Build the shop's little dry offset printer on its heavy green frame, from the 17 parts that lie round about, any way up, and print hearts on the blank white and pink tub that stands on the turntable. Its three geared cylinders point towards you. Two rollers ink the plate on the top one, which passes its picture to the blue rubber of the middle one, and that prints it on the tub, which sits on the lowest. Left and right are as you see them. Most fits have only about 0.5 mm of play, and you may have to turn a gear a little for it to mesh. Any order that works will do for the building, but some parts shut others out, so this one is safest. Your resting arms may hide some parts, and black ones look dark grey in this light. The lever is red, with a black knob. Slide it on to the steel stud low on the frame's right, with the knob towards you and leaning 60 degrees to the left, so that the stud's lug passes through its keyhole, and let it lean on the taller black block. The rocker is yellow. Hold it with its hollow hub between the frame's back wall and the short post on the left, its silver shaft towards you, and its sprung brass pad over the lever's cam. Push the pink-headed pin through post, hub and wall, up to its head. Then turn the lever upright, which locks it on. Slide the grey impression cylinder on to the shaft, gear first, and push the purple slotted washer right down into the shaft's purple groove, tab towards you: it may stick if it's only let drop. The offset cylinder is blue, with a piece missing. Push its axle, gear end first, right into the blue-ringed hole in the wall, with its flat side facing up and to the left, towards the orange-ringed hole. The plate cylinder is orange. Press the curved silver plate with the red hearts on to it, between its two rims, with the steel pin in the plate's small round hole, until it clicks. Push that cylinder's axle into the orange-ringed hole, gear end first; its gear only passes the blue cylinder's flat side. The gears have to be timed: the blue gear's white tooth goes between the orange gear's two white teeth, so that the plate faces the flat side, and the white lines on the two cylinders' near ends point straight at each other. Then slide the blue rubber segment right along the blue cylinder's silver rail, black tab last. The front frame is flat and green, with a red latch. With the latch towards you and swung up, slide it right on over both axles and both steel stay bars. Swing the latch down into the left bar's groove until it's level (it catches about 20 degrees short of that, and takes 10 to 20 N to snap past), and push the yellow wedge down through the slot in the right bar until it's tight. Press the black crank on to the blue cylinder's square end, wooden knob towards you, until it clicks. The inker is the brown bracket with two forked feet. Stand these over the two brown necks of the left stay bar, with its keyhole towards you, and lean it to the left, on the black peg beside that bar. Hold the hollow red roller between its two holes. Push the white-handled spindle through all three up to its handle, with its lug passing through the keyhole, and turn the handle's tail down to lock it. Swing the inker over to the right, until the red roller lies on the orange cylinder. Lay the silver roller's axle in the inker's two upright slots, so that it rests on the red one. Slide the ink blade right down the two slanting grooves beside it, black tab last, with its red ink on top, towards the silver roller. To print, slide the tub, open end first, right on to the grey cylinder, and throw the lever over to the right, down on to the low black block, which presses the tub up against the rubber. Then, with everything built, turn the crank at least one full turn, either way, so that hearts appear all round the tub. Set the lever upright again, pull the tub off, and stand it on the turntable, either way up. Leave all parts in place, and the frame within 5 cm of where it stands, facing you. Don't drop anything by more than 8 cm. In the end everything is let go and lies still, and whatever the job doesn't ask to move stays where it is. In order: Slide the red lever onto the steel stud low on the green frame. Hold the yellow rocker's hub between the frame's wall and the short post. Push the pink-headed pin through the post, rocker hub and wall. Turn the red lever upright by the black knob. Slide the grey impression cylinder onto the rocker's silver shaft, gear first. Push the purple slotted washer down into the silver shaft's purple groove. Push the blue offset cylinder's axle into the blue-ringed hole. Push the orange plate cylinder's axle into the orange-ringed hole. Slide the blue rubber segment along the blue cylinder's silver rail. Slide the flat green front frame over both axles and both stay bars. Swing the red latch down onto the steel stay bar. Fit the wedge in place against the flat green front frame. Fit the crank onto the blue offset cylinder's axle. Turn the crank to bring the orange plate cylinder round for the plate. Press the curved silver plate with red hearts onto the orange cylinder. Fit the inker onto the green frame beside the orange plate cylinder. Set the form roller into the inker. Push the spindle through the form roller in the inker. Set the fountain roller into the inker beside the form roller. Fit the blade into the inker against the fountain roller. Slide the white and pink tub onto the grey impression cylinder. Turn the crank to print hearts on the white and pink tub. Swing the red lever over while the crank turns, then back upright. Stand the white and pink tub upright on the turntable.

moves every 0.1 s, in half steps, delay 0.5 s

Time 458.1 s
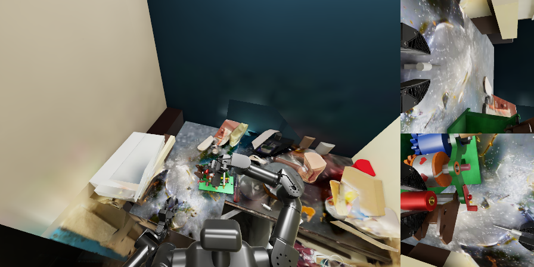C545 R510745400460586533412454514030e609695337 L451792370520527594598501479037e400738243

hold
hold
hold
hold
hold
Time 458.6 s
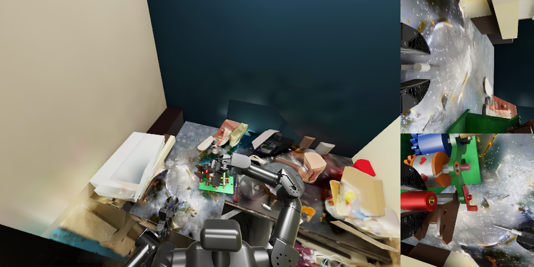C545 R510745400460586533412454514030e609695337 L451792372520527594598501479037e400740243

hold
L500500500502500499463
L500500500502500499463
L500500500500500500474
L500498500500502500488
L500498500500500500488
L500498500501500502488
L500500500
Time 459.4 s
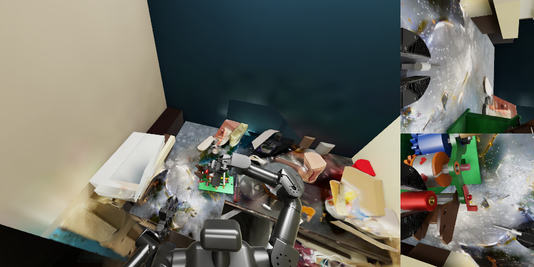C545 R510745400460586533412454514030e609695337 L451793372520526594598500479013e401740243

hold
hold
hold
L498478501
L498456501
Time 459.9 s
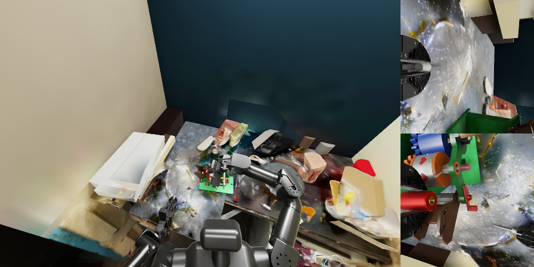C545 R510745400460586533412454514030e609695337 L451793372520527594598500479013e400739243

L508452505503504512490
L516462507504508523490
L522470513507510531490
L523474514509510534490
L527474519509512534490
L530474519509512534490
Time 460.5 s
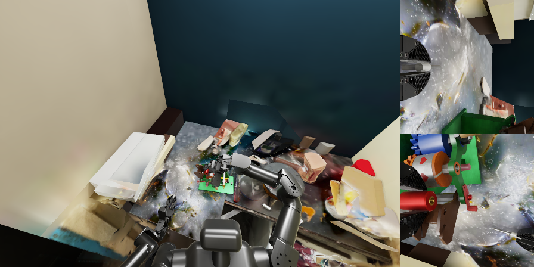C545 R510745400460586533412454514030e609695337 L451787372520527594598504478013e398736245

L535468523510510536490
L539468526509510534490
L542464528509512534490
L541462529510512536490
L542462528512512535490
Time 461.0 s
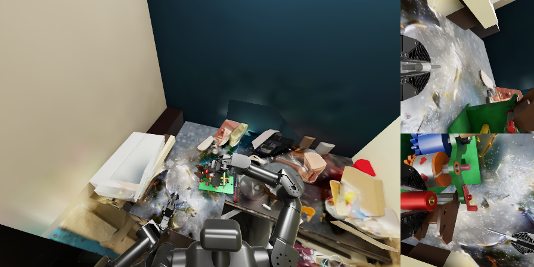C545 R510745400460586533412454514030e609695337 L456781376520527594589535471013e394732254

L544462530511512533490
L536470525509510527490
L528472520509508523490
L524480516506506522490
L518484510504504511490
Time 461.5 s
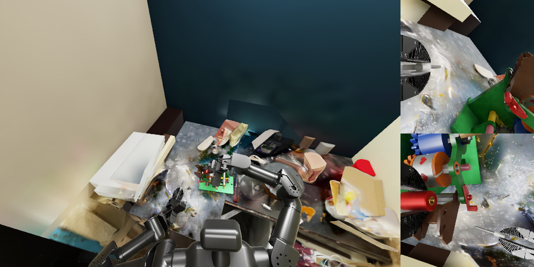C545 R510745400460586533412454514030e609695337 L464775383519527594569564467013e394735266

L518486510506506515490
L518486515507508528490
L517488513506506522490
L516488511508506521490
L513492513509508530490
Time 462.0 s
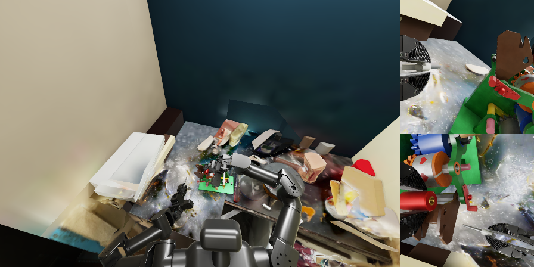C545 R510745400460586533412454514030e609695337 L471770388520526595553579468013e397741275

L509498511509510534490
L504502507510510536490
L494508501510508536490
L491512496510506536490
L488516491510506536490
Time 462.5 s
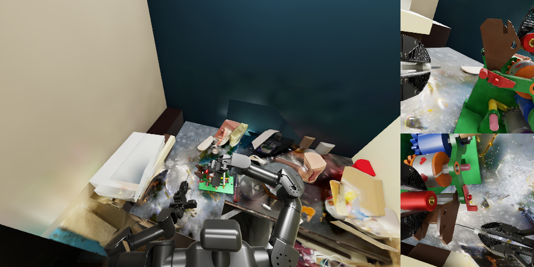C545 R510745400460586533412454514030e609695337 L474767391519524595530591471013e398741282

L487518487510508536490
L484518481510506536490
L486516476510506536490
L493510472511504533490
L496506470511504533490
